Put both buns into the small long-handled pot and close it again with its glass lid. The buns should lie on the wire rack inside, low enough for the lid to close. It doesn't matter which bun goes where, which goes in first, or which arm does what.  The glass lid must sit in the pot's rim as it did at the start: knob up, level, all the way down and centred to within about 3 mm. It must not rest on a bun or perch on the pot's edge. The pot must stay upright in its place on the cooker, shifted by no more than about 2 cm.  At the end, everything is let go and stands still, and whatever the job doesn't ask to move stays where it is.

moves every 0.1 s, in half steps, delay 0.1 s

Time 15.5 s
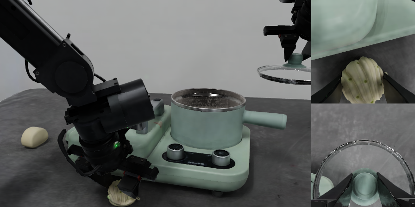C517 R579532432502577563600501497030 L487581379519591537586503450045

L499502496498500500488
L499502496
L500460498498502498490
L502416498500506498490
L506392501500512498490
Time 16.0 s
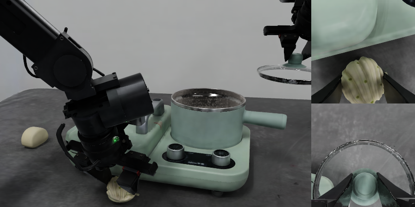C517 R579532432502577563600501497030 L488576379520591537586502449045

L502396502500518502490
L506400511499520504490
L515402518498520502490
L529410529500520500490
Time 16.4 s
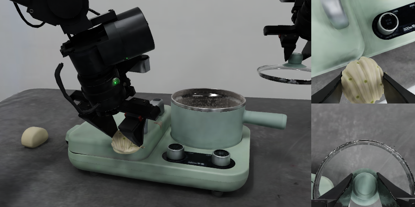C517 R579532432502577563600501497030 L491554382525590537581501442045

L539418536500522500490
L553432548500522500490
L562442554498524500490
L560464553498522500490
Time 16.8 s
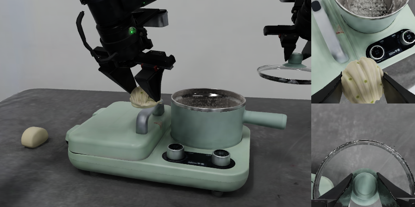C517 R579532432502577563600501497030 L499538391529589535574502433045

L557478547500520500490
L552488542500516500490
L554492543500516498490
L557498547497516496490
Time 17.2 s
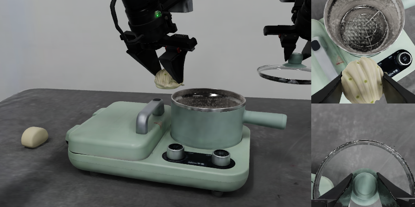C517 R579532432502577563600501497030 L510534402532589532567503426045

L556502545497516496490
L556506545499516496490
L556510543499516496490
L554512541499514496490
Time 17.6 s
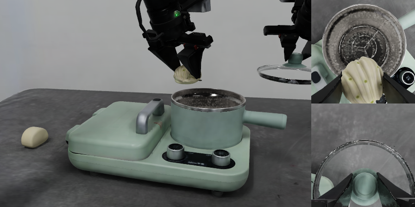C517 R579532432502577563600501497030 L519535412535589530561502421045

L539508524499510496490
L531510517499510496490
L531512517497510496490
L530516519497508496490
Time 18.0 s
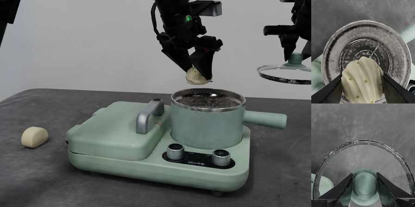C517 R579532432502577563600501497030 L526537418537588528557503418045

L525514514497508496490
L524508508499508496490
L524506508499506496490
L521508506499504496490
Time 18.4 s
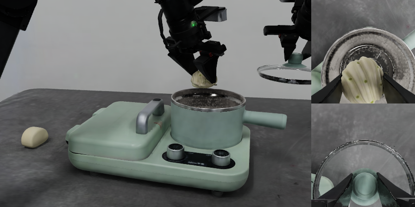C517 R579532432502577563600501497030 L529539421538588527554503416045

L519508507497504496490
L519508507497506496490
L517506505497506496490
L512506500
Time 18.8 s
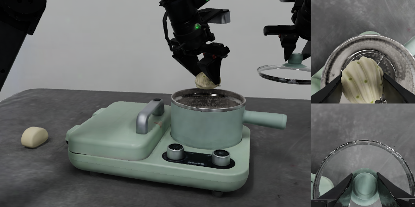C517 R579532432502577563600501497030 L531540423538588527553503415045

L510502496
L510502496
L508502497
L507504495
L507504495
L507504495
L509502494
L509502494
L508502497
L510502496
L510502496
L509502494
L507502495
L507502495
L507502495
L509502494
L509502494
L509502494
L507502495
L507502495
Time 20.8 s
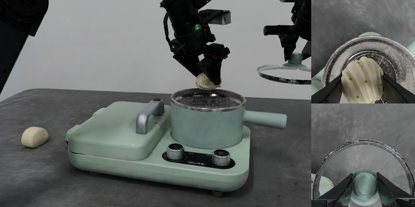C517 R579532432502577563600501497030 L531541424539588527552503415045

L508502497
L508502497
L506502497
L506502497
L524526500
L539546501
L543556501
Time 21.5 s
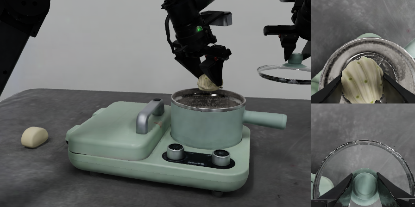C517 R579532432502577563600501497030 L533543424539588526552502414045

L528534499
L516528499
L508530501
L506532499
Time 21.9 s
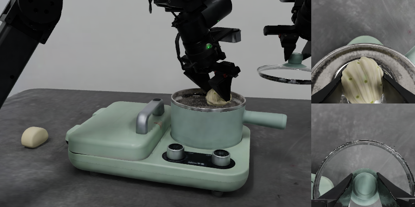C517 R579532432502577563600501497030 L537551424539588525551502414045

L506524501
L506518501
L506514501
L506512501
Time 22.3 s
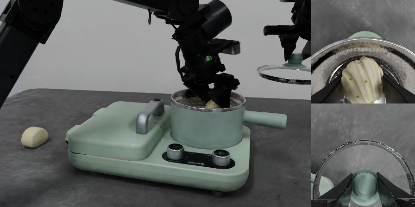C517 R579532432502577563600501497030 L537556424539589525551502414045

L506512501
L504514501
L504512501
L504506499
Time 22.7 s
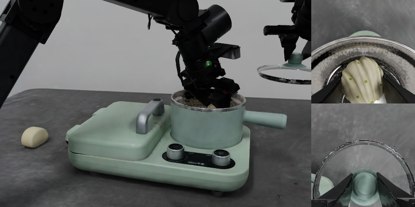C517 R579532432502577563600501497030 L537558424539588525551502414045

L504502501
hold
hold
hold
hold
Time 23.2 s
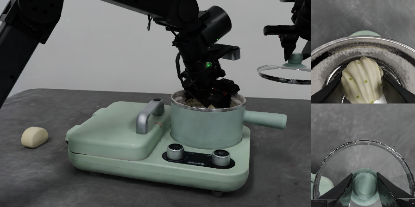C517 R579532432502577563600501497030 L538559424540588525551502414045

hold
hold
hold
hold
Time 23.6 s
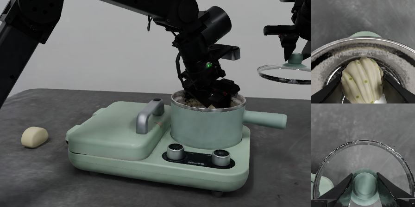C517 R579532432502577563600501497030 L538559424540588526551502414045

L500500498500500500515
L500500498500500500515
L500500498500500500510
hold
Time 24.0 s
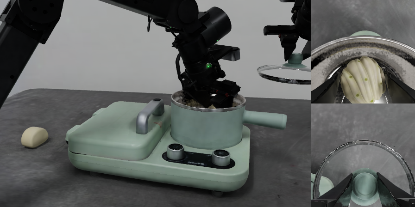C517 R579532432502577563600501497030 L538559424540588525551502414058

hold
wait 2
L502450500
L502402500
L470392501498492500500
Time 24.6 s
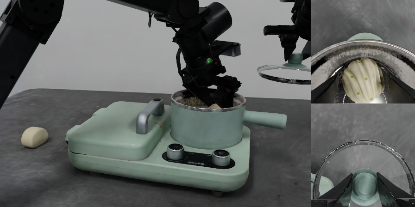C517 R579532432502577563600501497030 L538553425541588526551502414058

L433418499495484505500
L413460503491482510500
L415476511495482505500
L418492508497484505500
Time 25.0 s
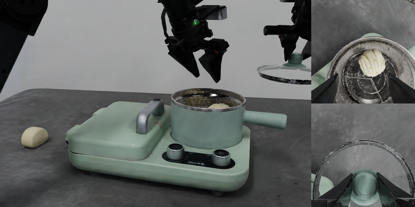C517 R579532432502577563600501497030 L528538425538588527558500419058

L446496505498490502500
L448494507500490502500
L437498509498488502500
L421498512498484502500
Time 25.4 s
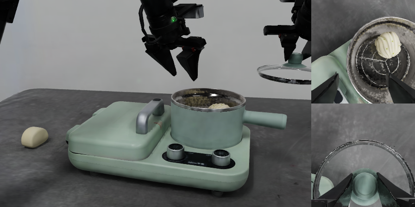C517 R579532432502577563600501497030 L516538426534590528564500423058

L445496509500488500500
L448500507500490500500
L439504509498488500500
L423504511498484502500
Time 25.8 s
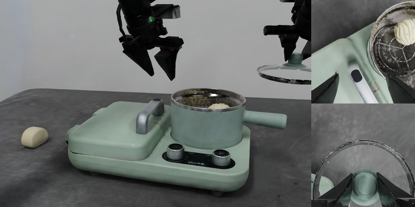C517 R579532432502577563600501497030 L503538427530591530571500429058

L448500507500490500500
L450502505498490500500
L438506507498488500500
L422508509498486502500
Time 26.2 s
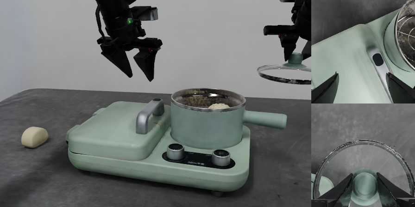C517 R579532432502577563600501497030 L492539429527591531577499436058

L448504507500490502500
L450506506500492502500
L438512507498490502500
L422514507498486502500
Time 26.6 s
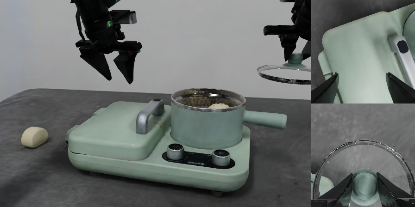C517 R579532432502577563600501497030 L480541430523592532582499442058

L450508505500492500500
L452508504500494500500
L442514506498492500500
L426518509498488502500
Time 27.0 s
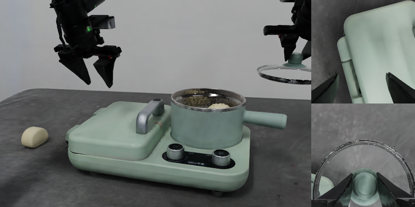C517 R579532432502577563600501497030 L468544431520593532586499449058

L450510505498492502500
L452512504500492502500
L442518504498490500500
L428524506498488502500
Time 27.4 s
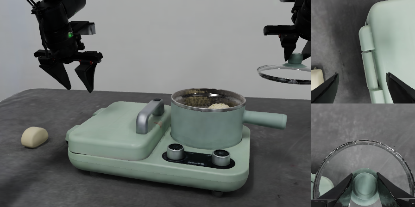C517 R579532432502577563600501497030 L456548432516593532590500457058

L452514506500494502500
L456516505500494500500
L446524505498490500500
L436530505498488502500
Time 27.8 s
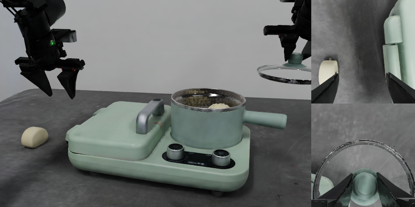C517 R579532432502577563600501497030 L445552434512594532593500464058

L454520504500494502500
L465518506500496500500
L470518505500496500500
L472520503500494500500
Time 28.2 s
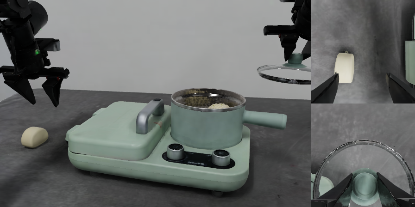C517 R579532432502577563600501497030 L436557434509594532595501470058

L478516502
L482512503500498500500
L486508502
L488508500500498500500
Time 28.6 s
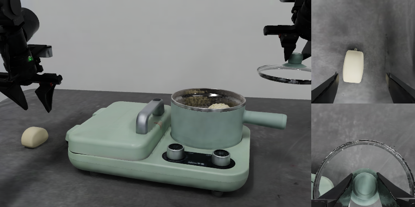C517 R579532432502577563600501497030 L431560435508595532596501474058

L488508500
L488508500498498500500
L488508502
L492506499
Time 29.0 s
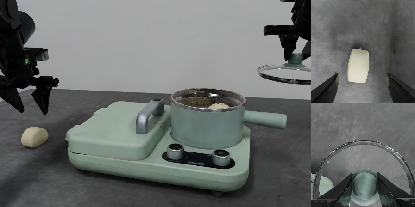C517 R579532432502577563600501497030 L429562435507595531597501476058

hold
hold
hold
hold
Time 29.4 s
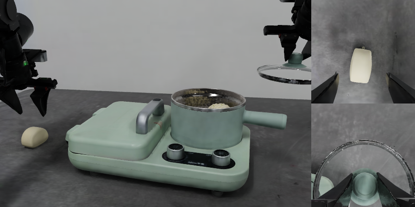C517 R579532432502577563600501497030 L428563435507595531597501476058

L499520506500516500508
L498540513500526500508
L498536511500524500500
L502528510502514500500
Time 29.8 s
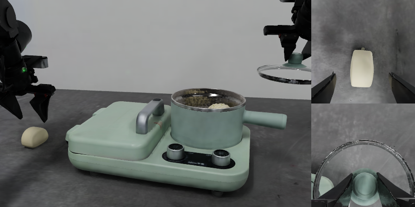C517 R579532432502577563600501497030 L428567436510595529594500467065

L504526510502506500500
L503528508
L503522506
L503518506
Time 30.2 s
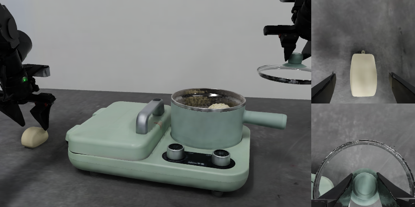C517 R579532432502577563600501497030 L428572437511595529593501463066

L503516504
L505516503
L505516503
L503516504
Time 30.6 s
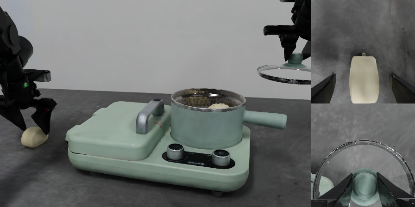C517 R579532432502577563600501497030 L428576438511595530593501463066

L502510502
L502504502
hold
hold
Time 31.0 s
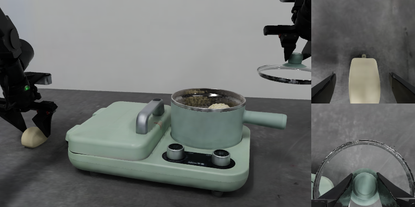C517 R579532432502577563600501497030 L428577438511595530593501463066

hold
L502500500500500500460
L502500500500500500460
L502500500500500500465
L500500500500500500484
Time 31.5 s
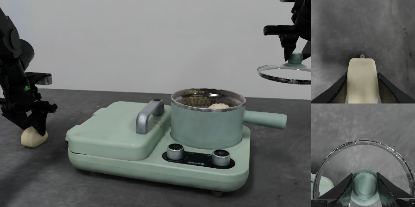C517 R579532432502577563600501497030 L428577438511595530593501463029

L500500500500500500492
L500500500500500500492
L500500500500500500492
L500454500
L500410500
L500428500
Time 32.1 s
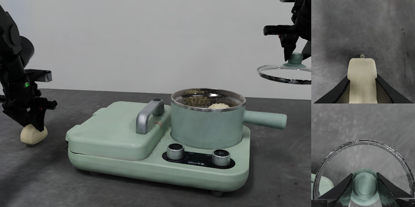C517 R579532432502577563600501497030 L428572439511595530593501463025

L501476492
L500506488
L501502494
hold
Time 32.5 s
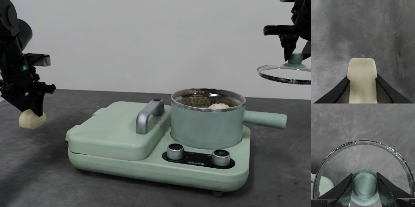C517 R579532432502577563600501497030 L428566439511595530593501463025

hold
L529468491500508500490
L558436486500516500490
L572432484500516500490
L566452483498512500490
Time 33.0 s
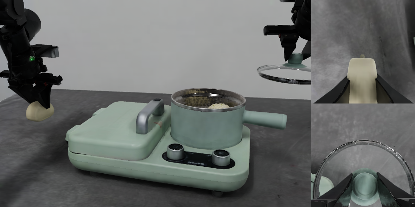C517 R579532432502577563600501497030 L436559438514594530590501456025

L561466479496510501490
L534478488
L537478490500506500490
L551474487500508502490
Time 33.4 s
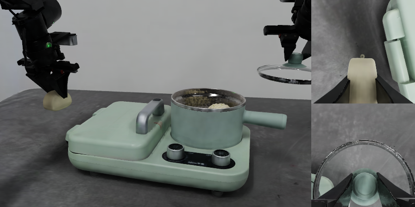C517 R579532432502577563600501497030 L446553435516595528586501449025

L569468486500512500490
L541482491
L537484490498504502490
L551480487500506502490
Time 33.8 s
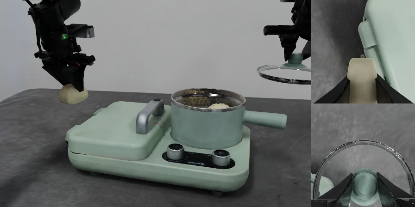C517 R579532432502577563600501497030 L456548433518595527582500443025

L571474486500510500490
L541484491
L539486491500506502490
L551482489500508502490
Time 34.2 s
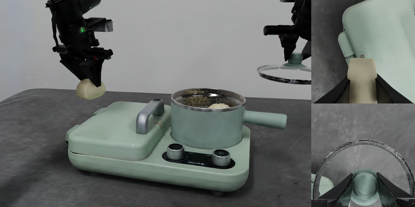C517 R579532432502577563600501497030 L467545430520595526579500438025

L571476486500512500490
L541486491
L539488491500504502490
L553484489500508502490
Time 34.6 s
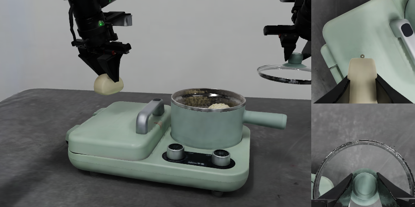C517 R579532432502577563600501497030 L478541428521595524574500433025

L570480484500512502490
L541488489500506502490
L539490491500504502490
L553486491500506502490
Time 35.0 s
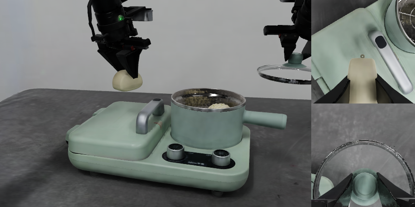C517 R579532432502577563600501497030 L488539426523595523569501428025

L573484486500512500490
L541492491498506502490
L539492491500506502490
L553490489500508502490
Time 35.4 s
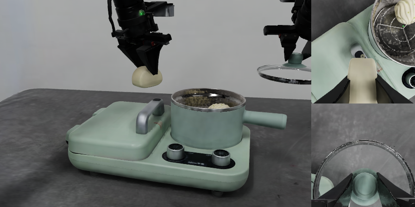C517 R579532432502577563600501497030 L499536424524595521564501423025

L572488484500512500490
L543496489498506502490
L539498491498506502490
L553496491500508502490
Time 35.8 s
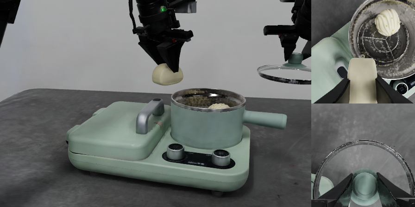C517 R579532432502577563600501497030 L510534421526595519559501419025

L570498484500512502490
L542502487500508502490
L535520490499506504490
L545532492500508502490
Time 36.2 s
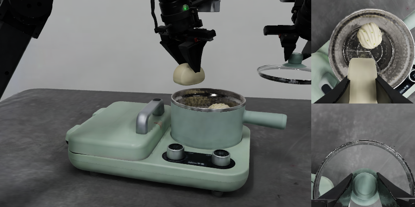C517 R579532432502577563600501497030 L521534419527595518553501415025

L545536490500508502490
L523544492
L504546501
L497546505
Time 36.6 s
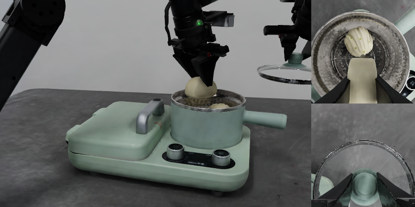C517 R579532432502577563600501497030 L527542416526595515549500413025

L501524508
L501516508
L499520506
L499522504
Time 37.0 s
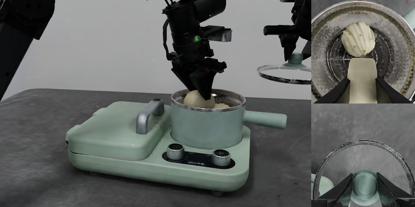C517 R579532432502577563600501497030 L527549416527595516549500413025

L499518506
L499512506
L499512506
L499512504
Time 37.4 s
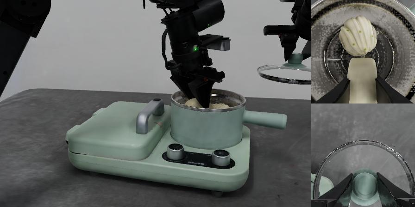C517 R579532432502577563600501497030 L526553416527595516549500413025

L499512504
L499508504
L499502506
L499498506
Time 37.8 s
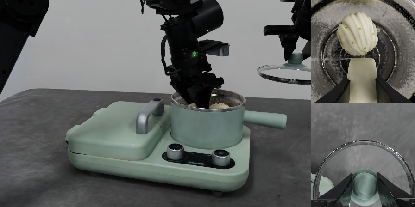C517 R579532432502577563600501497030 L526555416527595516549500413025

L499498506
L499498506
L499498506
L499498504
L499498504
L499498504
L499498504
L499498504
L499498506
L499498506
L501498504
L501500504
L501498504
L501498504
L501498504
L501498504
L501498504
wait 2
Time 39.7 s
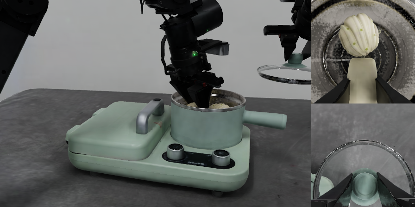C517 R579532432502577563600501497030 L526555416527595516550501413025

hold
L498502500500500500521
L500502500500500500521
L500502500500500500514
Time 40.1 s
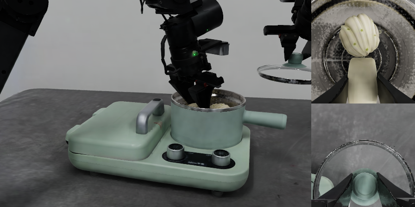C517 R579532432502577563600501497030 L526555416527595517550501413037

hold
hold
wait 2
L498472500
L498440500
